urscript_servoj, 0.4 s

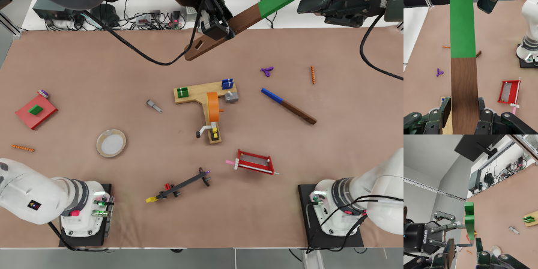R joints 51 -53 0 -137 9 148 54, 278 -154 695, 48 76 -45, 16 -57 -80, 29. L joints -27 -10 -28 -94 -18 120 36, 309 -32 620, 16 -56 -81, -99 -12 -11, 39. Camera -53 19 934, 35 1 -94, 0 -100 -1
servoj([0.8934, -0.9220, -0.0073, -2.3869, 0.1657, 2.5912, 0.9363]) # right
rq_move(167) # right
servoj([-0.4799, -0.1821, -0.4907, -1.6458, -0.3150, 2.0891, 0.6197]) # left
rq_move(139) # left

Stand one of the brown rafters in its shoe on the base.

servoj([0.8972, -0.8232, 0.0024, -2.3889, 0.1761, 2.6877, 0.9288]) # right
rq_move(166) # right
servoj([-0.4797, -0.1706, -0.4944, -1.6231, -0.3084, 2.0768, 0.6252]) # left
rq_move(254) # left
